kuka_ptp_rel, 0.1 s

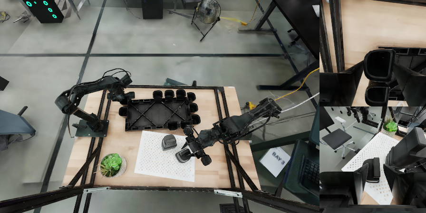R joints 26 80 75 -39 -2 -2, -175 -108 258, -34 62 -71, 88 48 0, 36. L joints 49 87 55 -56 -3 -46, 197 294 86, 8 0 -100, 9 -100 1, 61. Camera -257 21 941, 43 1 -90, 2 -100 0

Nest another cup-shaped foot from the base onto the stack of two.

R: PTP_REL {A1 -0.10, A2 -0.33, A3 1.08, A4 -1.38, A5 -0.09, A6 -0.10}
R: GRIP(36.0)
L: GRIP(46.4)
